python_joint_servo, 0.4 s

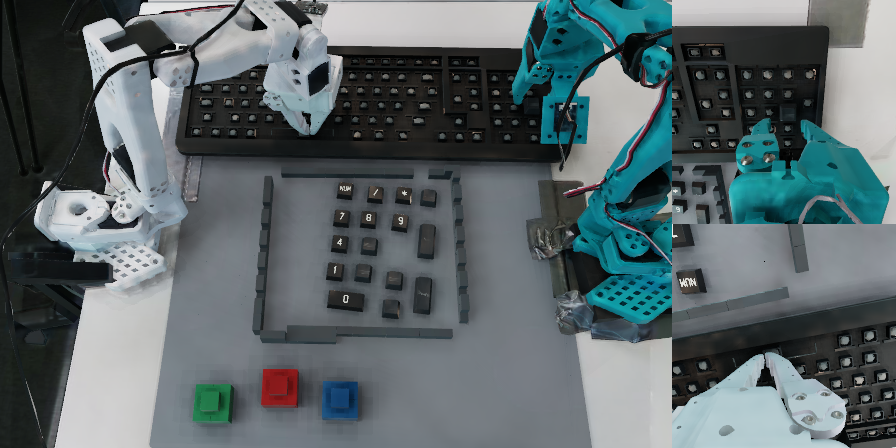R joints -42 13 16 61 129, -147 -91 24, 0 0 -100, -15 -99 0, 0. L joints 80 3 20 66 78, -186 165 44, -1 2 -100, -4 100 2, 27. Camera 228 -9 582, -42 -5 -91, -8 100 -1
right.servo_j([-0.735, 0.228, 0.274, 1.071, 2.250])
right.gripper.move(0.000)
left.servo_j([1.393, 0.056, 0.358, 1.148, 1.354])
left.gripper.move(0.027)

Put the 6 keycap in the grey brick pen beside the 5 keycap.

right.servo_j([-0.735, 0.271, 0.256, 1.064, 2.250])
left.servo_j([1.387, 0.110, 0.385, 1.068, 1.347])
left.gripper.move(0.026)
